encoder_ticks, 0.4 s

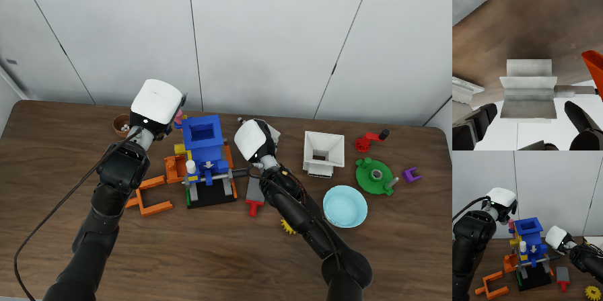R joints -46 -23 43 13 -93 -3 27, 597 -116 65, 55 -44 -71, 61 79 -2, 77, tips -14 108 183, -9 205 177, -16 123 108, -30 128 112, -51 130 118. L joints -51 13 -11 -18 80 6 -69, 548 102 272, 31 -7 -95, 79 -53 29, 38, tips 48 133 169, 45 189 164, 39 129 100, 54 131 101, 76 130 103. Camera 102 -56 1005, 44 4 -90, 8 -100 0
1527,1781,2538,2195,989,2011,2352,77,-14,108,183,-9,205,177,-16,123,108,-30,128,112,-51,130,118,1465,2199,1928,1839,2963,2115,1264,38,48,133,169,45,189,164,39,129,100,54,131,101,76,130,103

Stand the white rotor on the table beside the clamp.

1529,1783,2542,2232,980,2018,2317,41,-12,115,183,-8,195,178,-16,123,108,-30,128,112,-51,130,118,1465,2199,1928,1839,2963,2115,1264,45,48,133,169,45,189,164,39,129,100,54,131,101,76,130,103
